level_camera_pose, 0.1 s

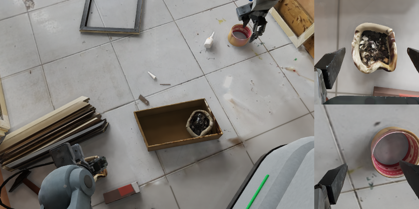R 356 782 621, 0 100 -1, -20 1 98, 74. L -216 783 107, -14 95 28, 90 0 44, 83. Camera 864, 0 93 38, 100 0 0
R589695405500600499480501598074 L446696277486595528590500544083

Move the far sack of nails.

R589696405500600499480501598074 L446697277486595528590501544083
